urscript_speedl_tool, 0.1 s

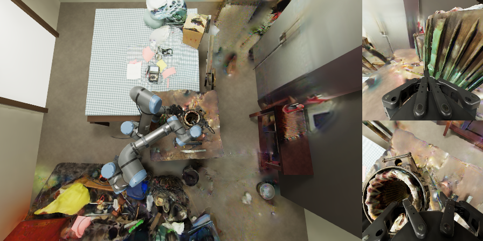R 148 1207 134, 16 96 23, 56 11 -82, 75. L 39 1309 288, 91 41 1, 1 1 -100, 0. Camera 1391, 0 99 15, 100 0 0

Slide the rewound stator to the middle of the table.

speedl(in_tool([-0.001, 0.014, -0.001, 0.00, 0.00, 0.00]), a=5) # right
rq_move(38) # right
speedl(in_tool([0.006, 0.008, 0.003, 0.00, 0.00, 0.00]), a=5) # left
rq_move(255) # left
